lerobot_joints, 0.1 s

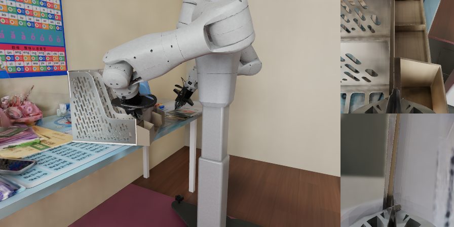R joints 62 37 -107 -131 -51 41 46, 312 -222 17, 56 0 -83, 83 0 56, 0. L joints 163 -46 -140 -116 -20 -6 -70, 165 323 99, 25 -63 -73, -93 -37 0, 4. Camera -359 982 306, 49 -84 -22, -86 -51 0
{"right_j1.pos": 62.1, "right_j2.pos": 36.6, "right_j3.pos": -107.0, "right_j4.pos": -131.3, "right_j5.pos": -51.3, "right_j6.pos": 40.6, "right_j7.pos": 46.1, "right_grip.pos": 0, "left_j1.pos": 162.8, "left_j2.pos": -45.9, "left_j3.pos": -140.4, "left_j4.pos": -115.7, "left_j5.pos": -20.0, "left_j6.pos": -5.8, "left_j7.pos": -70.5, "left_grip.pos": 5}

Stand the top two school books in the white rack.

{"right_j1.pos": 59.3, "right_j2.pos": 37.7, "right_j3.pos": -105.4, "right_j4.pos": -132.0, "right_j5.pos": -52.5, "right_j6.pos": 39.7, "right_j7.pos": 47.3, "right_grip.pos": 0, "left_j1.pos": 162.8, "left_j2.pos": -45.9, "left_j3.pos": -140.4, "left_j4.pos": -115.7, "left_j5.pos": -20.0, "left_j6.pos": -5.8, "left_j7.pos": -70.5, "left_grip.pos": 0}
